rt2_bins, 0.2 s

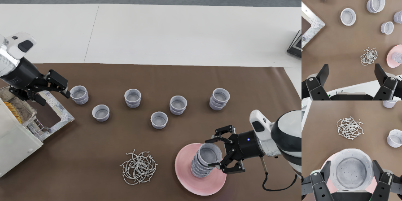R 368 -188 163, 3 71 -70, 100 -3 2, 76. L 493 298 291, 2 -34 -94, 7 -94 34, 88. Camera 151 16 792, 56 -2 -83, 0 -100 2

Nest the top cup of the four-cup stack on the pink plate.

0 127 129 121 128 128 128 152 128 128 127 128 128 128 1
